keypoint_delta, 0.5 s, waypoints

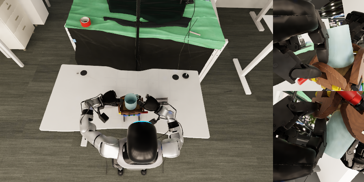R 61 930 450, -38 63 67, -88 -47 -6, 13, tips 4 73 129, 3 94 124, -44 44 62. L -92 933 436, 42 86 29, -88 46 -9, 12, tips 18 -72 128, 17 -88 130, -33 -36 59. Camera 1129, 2 87 50, 100 -2 0

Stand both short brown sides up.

R500498500488492500511505501i500500500 L500497499515492504493502502i500500500m500500500
